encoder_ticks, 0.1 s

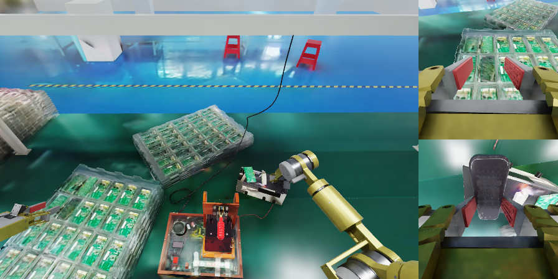R joints -67 98 -112 70 -11 -73 31, 633 -339 139, 41 -4 -91, 10 99 0, 45. L joints -78 -84 50 -116 -50 73 47, 437 606 236, 76 -18 -63, -23 -97 0, 55. Torso joints 402. Base. Camera 59 -1 941, 74 0 -68, 1 -100 0
1281,3167,768,2846,1924,1217,2403,45,1161,1087,2620,733,1483,2881,2579,55,402,0,0,2048

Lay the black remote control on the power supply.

1291,3158,756,2814,1933,1240,2417,35,1161,1087,2620,733,1483,2881,2579,57,402,0,0,2048
